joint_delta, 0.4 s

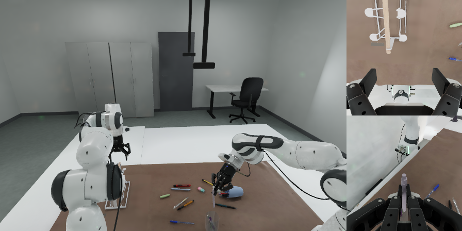R joints 33 -15 -14 -131 49 96 -120, 307 -90 259, -51 65 -57, 79 61 -1, 9. L joints -4 -2 3 -93 -2 84 0, 513 436 337, -15 -3 -99, 5 -100 3, 88. Camera -411 180 976, 93 -7 -36, -7 -100 0

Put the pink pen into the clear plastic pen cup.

R498480493488526493477491 L500500500500500500500501
